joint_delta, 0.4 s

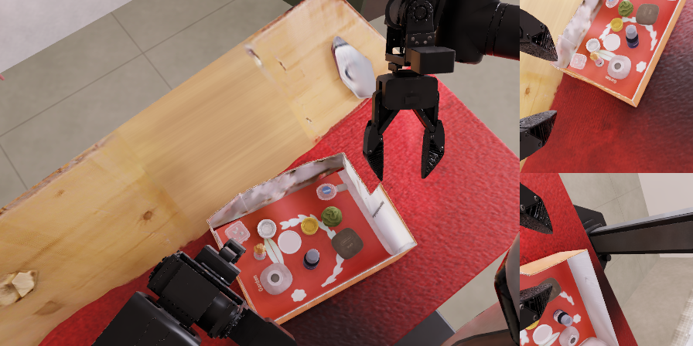R joints -48 -45 64 -74 -22 -35 104, 299 -179 168, -64 42 -64, 54 84 2, 65. L joints -17 54 -33 -127 -45 -24 -82, 346 153 164, 21 -18 -96, -23 95 -23, 64. Camera 167 202 970, 31 -23 -92, -59 -81 0

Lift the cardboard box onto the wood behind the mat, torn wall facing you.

R367563720566437404502493 L420450420524482405432494
